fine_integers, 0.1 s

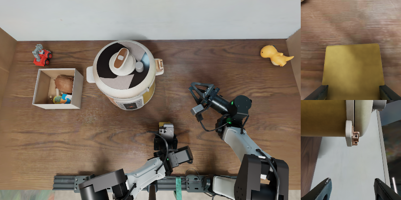R 394 -167 214, 61 79 -4, 4 2 100, 46. L 229 -60 35, 72 -1 -69, -2 -100 0, 46. Camera 156 0 858, 27 1 -96, 0 -100 -1
39364,-16652,21403,6646,18853,18213,4586,22880,-5996,3510,28840,-270,12257,4607

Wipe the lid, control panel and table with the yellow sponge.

39382,-16654,21397,6657,18855,18232,4640,23301,-3843,3417,28763,-355,12322,3596
